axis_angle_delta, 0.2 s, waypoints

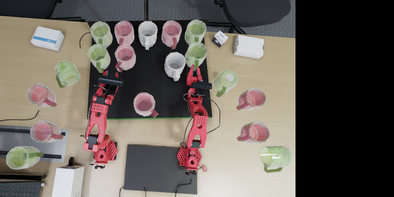R 389 -208 79, 100 -3 5, 3 100 1, 11. L 291 162 182, 84 -9 -53, -12 -99 -1, 35. Camera 2 0 919, 25 1 -97, 6 -100 0

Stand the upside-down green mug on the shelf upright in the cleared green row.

right position: 0.0 -0.2 -0.2; rotation: 0.33 -0.28 -0.90 0.2; gripper: 0.0
left position: 0.0 0.2 0.1; gripper: 3.6
